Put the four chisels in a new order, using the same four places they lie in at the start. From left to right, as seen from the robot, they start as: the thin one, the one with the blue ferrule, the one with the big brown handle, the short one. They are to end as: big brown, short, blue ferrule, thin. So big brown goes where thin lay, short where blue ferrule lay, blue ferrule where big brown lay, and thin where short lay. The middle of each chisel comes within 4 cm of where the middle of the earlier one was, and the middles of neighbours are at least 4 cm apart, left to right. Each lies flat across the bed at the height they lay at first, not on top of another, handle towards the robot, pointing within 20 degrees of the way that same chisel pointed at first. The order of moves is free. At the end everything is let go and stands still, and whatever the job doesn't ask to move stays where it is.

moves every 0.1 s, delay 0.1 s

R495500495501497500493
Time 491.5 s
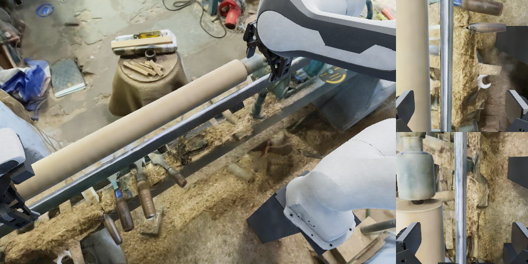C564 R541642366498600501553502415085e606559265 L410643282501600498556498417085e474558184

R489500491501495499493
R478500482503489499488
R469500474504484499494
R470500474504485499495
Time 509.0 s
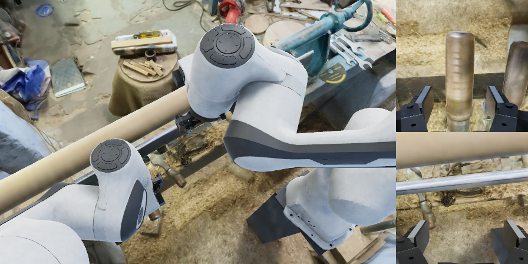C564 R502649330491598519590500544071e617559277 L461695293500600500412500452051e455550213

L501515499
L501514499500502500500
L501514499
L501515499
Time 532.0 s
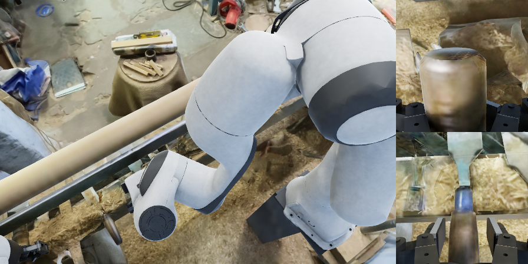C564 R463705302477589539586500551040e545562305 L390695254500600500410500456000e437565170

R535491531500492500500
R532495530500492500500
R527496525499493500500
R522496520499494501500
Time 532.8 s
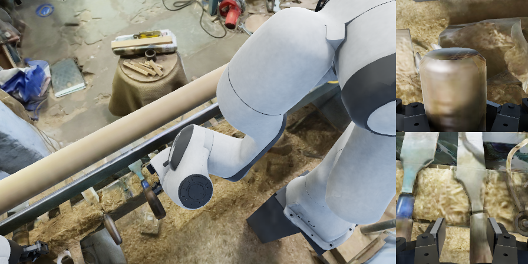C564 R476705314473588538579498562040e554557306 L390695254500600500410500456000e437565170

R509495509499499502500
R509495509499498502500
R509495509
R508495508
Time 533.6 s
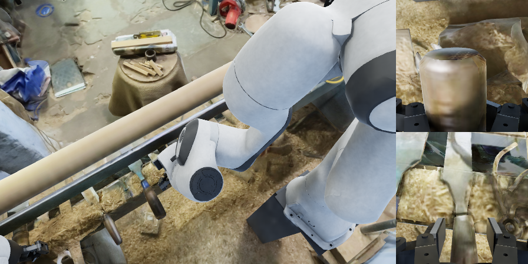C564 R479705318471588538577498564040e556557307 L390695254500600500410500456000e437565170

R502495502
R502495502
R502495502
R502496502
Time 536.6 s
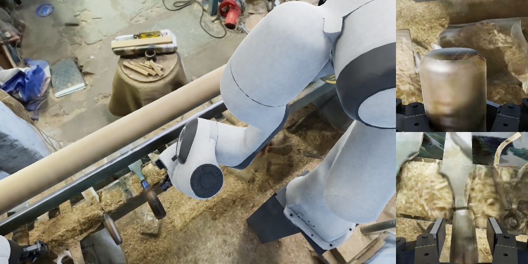C564 R480708317471589534576500564040e554558308 L390695254500600500410500456000e437565170

R493511504
R493511505
R493511506
R493509506
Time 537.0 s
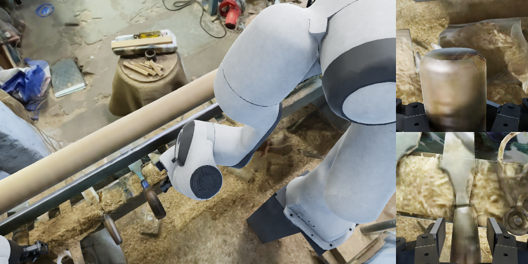C564 R480711316471590534576500565040e551559310 L390695254500600500410500456000e437565170

R493507506
R493504506
R494502506
R494501506
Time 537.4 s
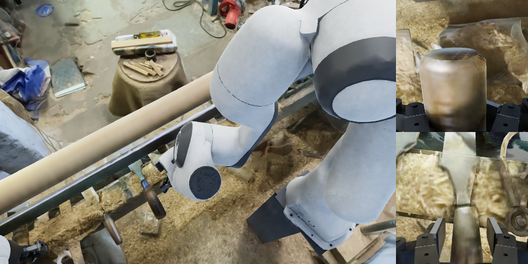C564 R479712316472590533576500565040e549560311 L390695254500600500410500456000e437565170

R495501506
R496501504
R497502503500501500460
R498501501500500500460
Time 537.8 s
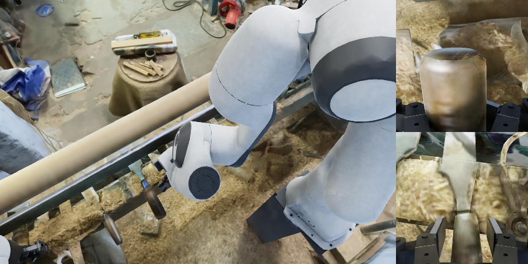C564 R478712318471589535577500564039e549561312 L390695254500600500410500456000e437565170

R499501500500500500463
R500500499500500500472
R500500499500500500474
R500500499500500500474
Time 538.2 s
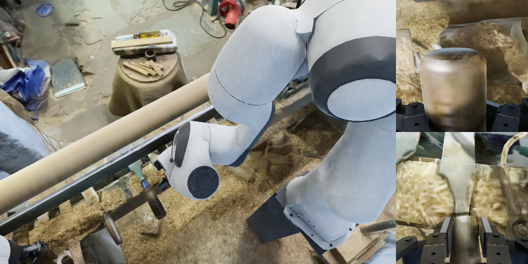C564 R478712318471589535577500564026e549561312 L390695254500600500410500456000e437565170

R500500499500500500474
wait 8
R501496499
R501492498
R502481497
R503471497
R504460496
R507453496
R509455497
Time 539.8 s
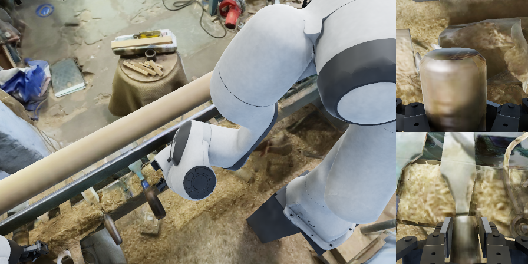C564 R477709317472590534577500563026e551559310 L390695254500600500410500456000e437565170

R510461498
R511471499
R510480499
R509486499
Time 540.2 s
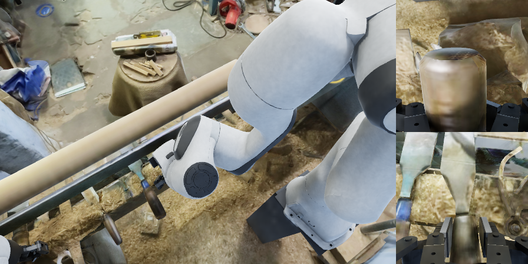C564 R477701316471589535577500563026e558555305 L390695254500600500410500456000e437565170

R508489499
R506490499
R506490499
R505490500
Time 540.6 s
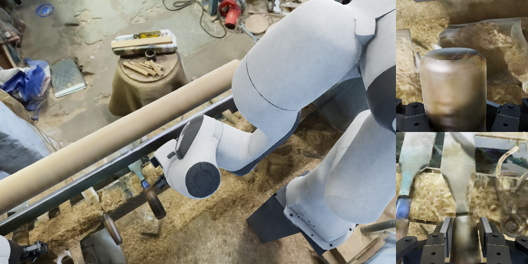C564 R478700316472589535577500564026e561554304 L390695254500600500410500456000e437565170

R504492501
R503495502
R501498502
hold
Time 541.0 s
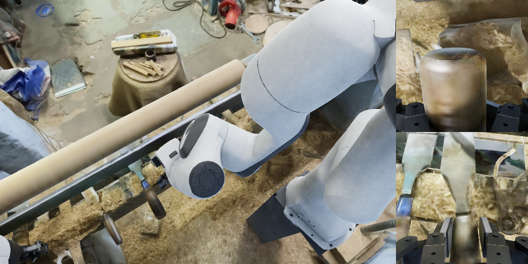C564 R479697316471589535577500564026e563553302 L390695254500600500410500456000e437565170

R499503501
R499503500
R498503499
R498503499
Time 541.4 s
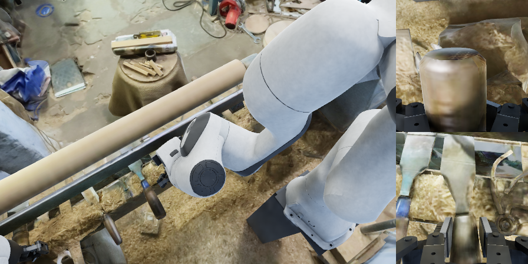C564 R480697316471589535577500564026e564553302 L390695254500600500410500456000e437565170

R498503499
R498503499
R498503499
R498502499
R497501500
R497500500
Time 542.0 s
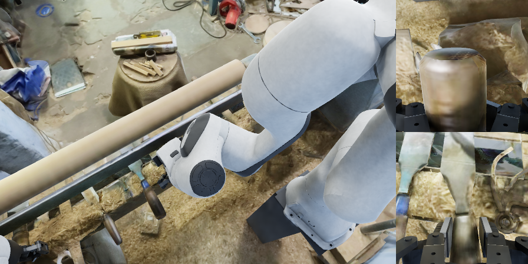C564 R480698316471589535577500564026e563553302 L390695254500600500410500456000e437565170

R497499500
R497499500
hold
hold
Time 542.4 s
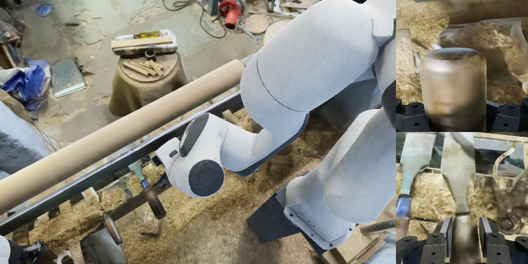C564 R479698316471589535577500564026e563554302 L390695254500600500410500456000e437565170

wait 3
R495500496
R490500493500501500490
R478500485500503500490
R468501479500505499490
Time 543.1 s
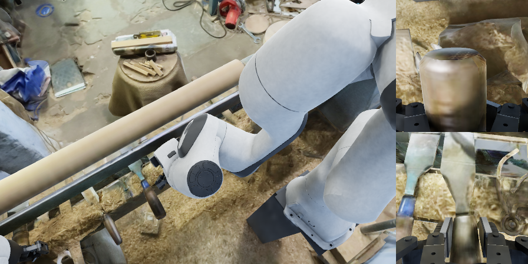C564 R477698315471589534577501564026e562554302 L390695254500600500410500456000e437565170

R470502480501504499490
R467503478502504498490
R466505477502505498490
R468505480502505498490
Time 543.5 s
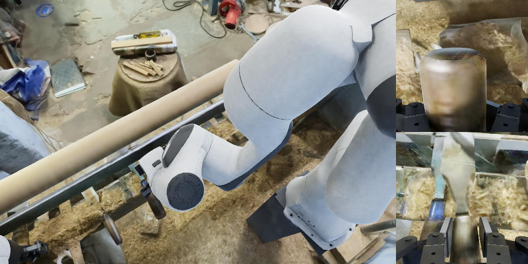C564 R468697308471589535579502561026e557556303 L390695254500600500410500456000e437565170

R465505477502505498490
R463505477501505498490
R466505479501505498490
R464507478502505498490
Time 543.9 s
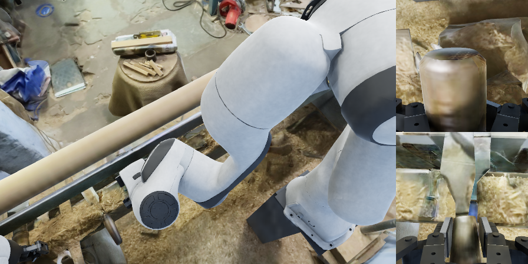C564 R458697301473589536582502557026e550559304 L390695254500600500410500456000e437565170

R464509478502506498490
R471509482502505498490
R477517486501505498490
R483523492501504498490
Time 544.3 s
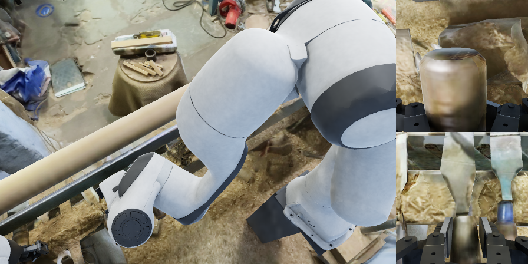C564 R448698295474589537584502555026e542563305 L390695254500600500410500456000e437565170

R489522496502504498490
R493522500502503499490
R495520503503503499490
R496517505504502500490
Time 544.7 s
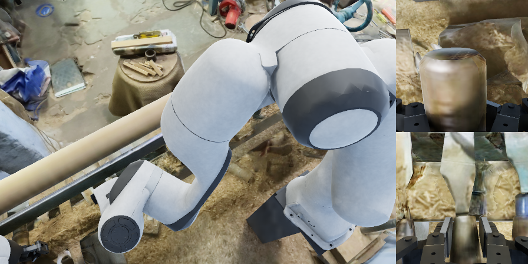C564 R445704293477590536585501553026e536568306 L390695254500600500410500456000e437565170

R497514506504501501490
R497512506504501501490
R497509505504501501490
R497508504504501501490
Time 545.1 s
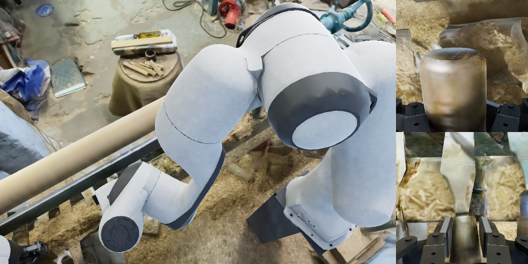C564 R444709293478591536585500552026e533571307 L390695254500600500410500456000e437565170

R497508504504501501490
R498510504504500501490
R499509504503500501490
R499507504503501501490
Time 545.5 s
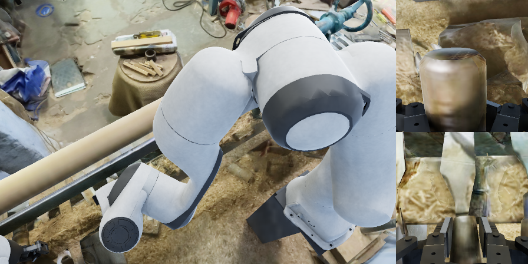C564 R444710294477590536585500552026e532572307 L390695254500600500410500456000e437565170

R499505503
R499504503
R500504503
R500504503503500500490
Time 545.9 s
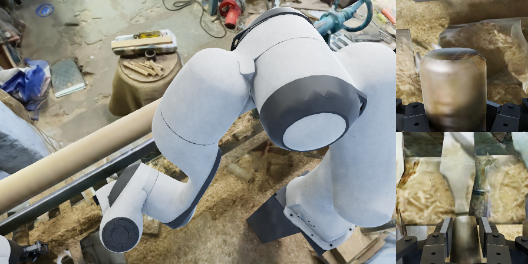C564 R444711294477590537585501552026e531572307 L390695254500600500410500456000e437565170

R500503503
R500502502
hold
hold
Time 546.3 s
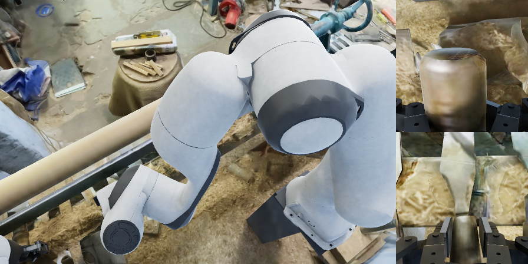C564 R444712294477589538585500552026e530573306 L390695254500600500410500456000e437565170

hold
hold
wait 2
R500499500500500500516
R500499500500500500516
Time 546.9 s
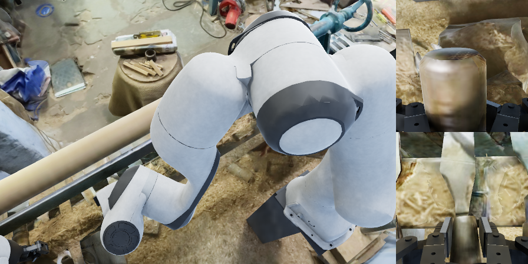C564 R444712295477589539586499552026e530573306 L390695254500600500410500456000e437565170

R500499500500500500516
R501499500500500500510
R502500499
R502500499
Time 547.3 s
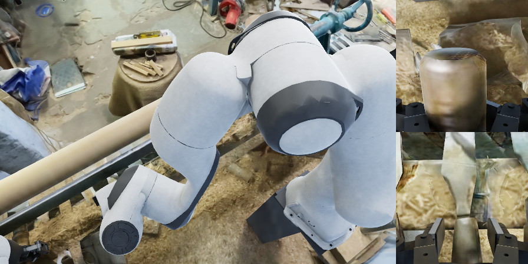C564 R443712295477589539586499552042e530573306 L390695254500600500410500456000e437565170

R502500499
R502500499
R502500499
R502500499
R502500500
R502500500
R503496499
R503492499
R503482497
R503473496
R496471488498500499495
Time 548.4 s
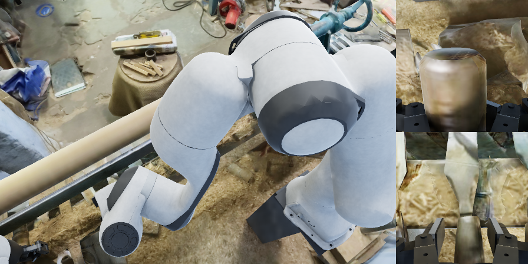C564 R443710294476589539585500552042e531572306 L390695254500600500410500456000e437565170

R489472482497499497495
R484482479496498496494
R480491479495498496500
R479498482495498496500
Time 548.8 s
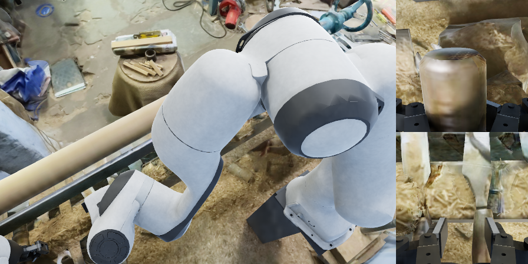C564 R439702287476590537585501553035e533570304 L390695254500600500410500456000e437565170

R480504484495499496500
R481507486496499496500
R484508488496499496500
R486508489497499496500
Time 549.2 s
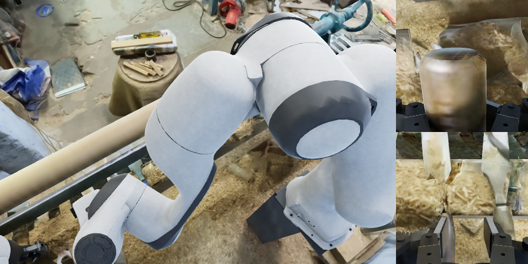C564 R435702284476591535584501554035e531572304 L390695254500600500410500456000e437565170

R487507489497499496500
R488505490497500496500
R488505489497500497500
R488504490497500497500
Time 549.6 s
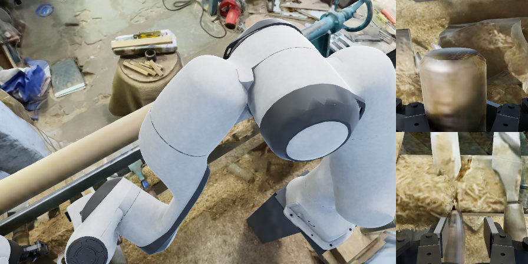C564 R433703282478591534584500555035e529574304 L390695254500600500410500456000e437565170

R490504492497499497500
R492504494497500497500
R494504496497500497500
R495504496497500497500
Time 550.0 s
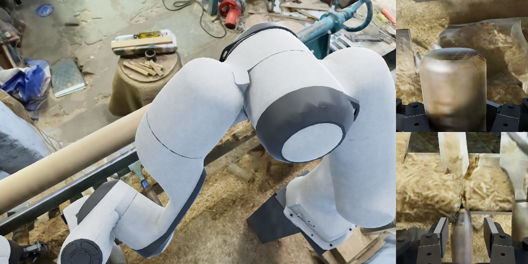C564 R431703281478592533583500555035e528575304 L390695254500600500410500456000e437565170

R495504496498500498500
R495503497498500498500
R496503497
R497502498
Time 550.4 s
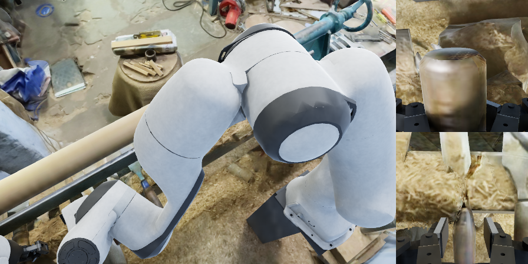C564 R430703280479592532583500555035e527576304 L390695254500600500410500456000e437565170

R498501499
hold
hold
hold
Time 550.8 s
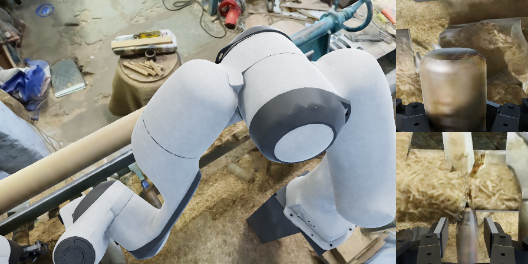C564 R430704280480593531583500555035e526576304 L390695254500600500410500456000e437565170

hold
R501503501
R501506502
R501509502
R500512503
R499513504
R497513504
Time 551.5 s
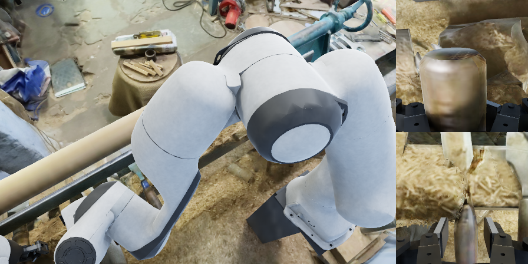C564 R431706280481593531583498555035e525577305 L390695254500600500410500456000e437565170

R495513504
R494513504
R494509503
R493509503500500503500
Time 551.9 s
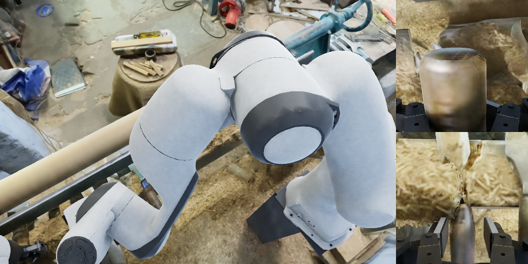C564 R431710280483593531584497555035e524579305 L390695254500600500410500456000e437565170

R493509503500500504500
R493508503500500504500
R493510503501500504500
R493510503500500504500
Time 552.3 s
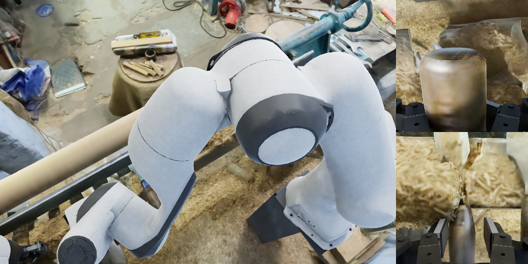C564 R431712281483594531584497555035e523580305 L390695254500600500410500456000e437565170

R493509502500499504500
R493507502500499504500
R493504502500499504500
R494503501500500505500
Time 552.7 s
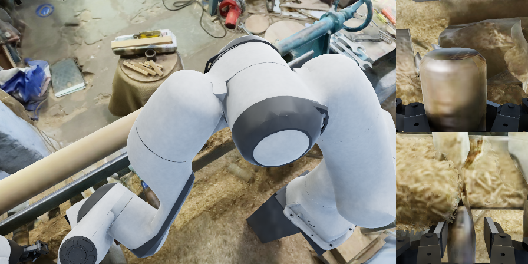C564 R431713281484594532584496555035e522581305 L390695254500600500410500456000e437565170

R494502501500500505500
R494502501500500505500
R496502501500500503500
R498501501500500502465
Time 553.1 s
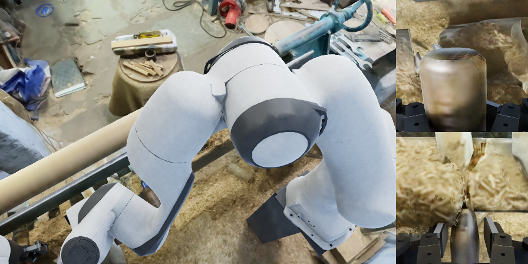C564 R430714281481593532584498555035e522582305 L390695254500600500410500456000e437565170

R499501500500500501465
R500500500500500501468
R501500500500500500478
R501500500500500500484
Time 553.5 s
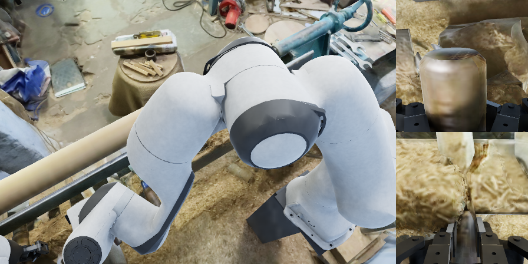C564 R429714281480593532584500555017e522582304 L390695254500600500410500456000e437565170

R501500500500500500484
R501500500500500500484
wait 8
R502495500
R502491499
R503480498
R504469496
R505458496
R507451496
R509455498
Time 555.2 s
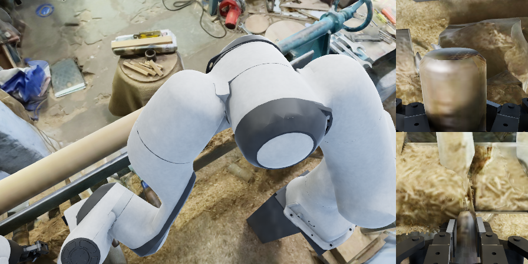C564 R428709279478592531584502555017e523580304 L390695254500600500410500456000e437565170

R511462502501500497490
R512474505501500496490
R511483506501500496490
R510489506501500496490
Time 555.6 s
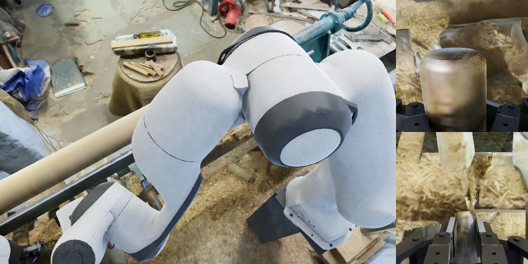C564 R428701278477592531584503555017e527575303 L390695254500600500410500456000e437565170

R509491505501500496490
R508491504501500496490
R508490504501500496490
R506490503501499497490
